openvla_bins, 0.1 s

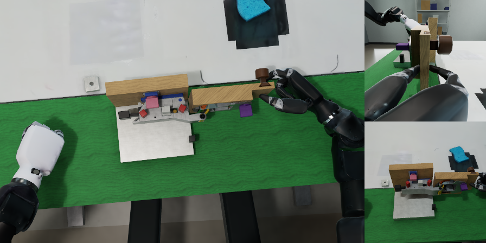R 177 -69 1151, -99 11 -2, -12 -99 12, 13, tips 6 99 171, 8 133 184, -6 94 121, -25 98 124, -43 98 120. L -310 55 1170, -32 1 95, 53 -83 19, 50, tips 4 107 165, 5 179 167, 14 113 108, 34 116 106, 51 119 104. Camera 1218, 0 -13 -99

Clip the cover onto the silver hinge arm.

128 128 128 128 128 128 0 128 128 128 128 128 128 128 128 128 128 128 128 128 128 128 127 125 127 122 138 122 0 128 128 128 128 128 128 128 128 128 128 128 128 128 128 128
